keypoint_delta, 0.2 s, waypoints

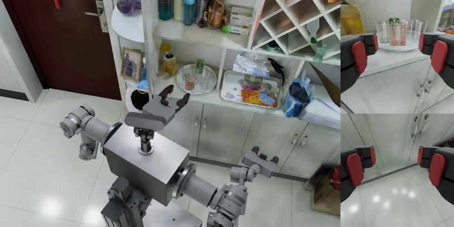R 594 1838 1018, 43 65 62, 83 0 -56, 106. L 59 1669 1381, 56 17 81, 81 5 -58, 106. Base. Head 22 28. Camera 1315, 0 81 59, 100 0 0

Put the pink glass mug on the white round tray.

R500500500500500500500500500 L474497463496501503503502497 B500500501 E499499
